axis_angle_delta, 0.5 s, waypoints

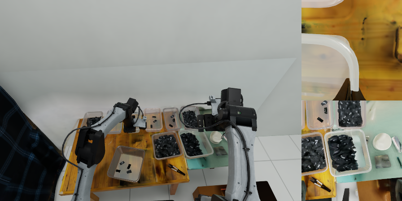R 281 -316 314, 48 -2 -88, -3 -100 0, 98. L 439 64 53, 12 -6 -99, -99 -1 -12, 2. Camera -88 -58 887, 68 0 -74, -4 -100 -3

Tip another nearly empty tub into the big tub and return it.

right position: 1.3 1.2 -0.9; rotation: -0.56 -0.20 0.80 2.5
left position: -0.4 0.1 0.2; rotation: 0.23 0.97 0.04 1.2; gripper: 3.2
